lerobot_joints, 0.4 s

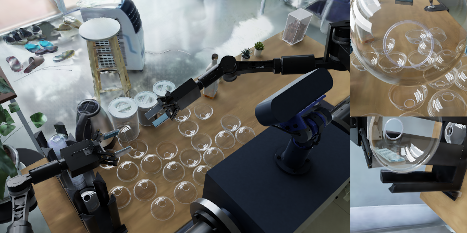R joints -14 47 -86 147 38 0, 484 26 310, 14 91 -38, 17 -40 -90, 83. L joints 23 46 -56 9 -77 -63, 494 135 277, -5 -99 -15, -99 7 -11, 74. Camera -120 393 1114, 53 -42 -74, -62 -79 0
{"right_j1.pos": -14.0, "right_j2.pos": 47.4, "right_j3.pos": -85.8, "right_j4.pos": 146.5, "right_j5.pos": 38.1, "right_j6.pos": -0.4, "right_grip.pos": 99, "left_j1.pos": 22.6, "left_j2.pos": 46.4, "left_j3.pos": -55.7, "left_j4.pos": 9.4, "left_j5.pos": -77.4, "left_j6.pos": -63.0, "left_grip.pos": 87}

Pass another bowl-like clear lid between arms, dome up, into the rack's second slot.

{"right_j1.pos": -11.9, "right_j2.pos": 45.6, "right_j3.pos": -86.4, "right_j4.pos": 139.8, "right_j5.pos": 40.0, "right_j6.pos": 3.3, "right_grip.pos": 100, "left_j1.pos": 17.7, "left_j2.pos": 42.6, "left_j3.pos": -58.8, "left_j4.pos": 16.6, "left_j5.pos": -76.8, "left_j6.pos": -61.6, "left_grip.pos": 88}
